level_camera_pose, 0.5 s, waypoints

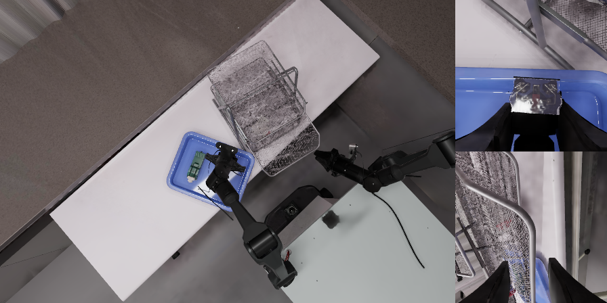R 358 1167 155, -70 51 50, 28 84 -47, 30. L 6 1197 158, 19 86 48, 94 -1 -35, 32. Camera 1288, 0 99 14, 100 0 0
R589792289430551550528584453030 L502799289519586548594499465032

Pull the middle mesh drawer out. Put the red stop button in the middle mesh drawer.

R590793290431551551530585456031 L514781284516584552595501470000
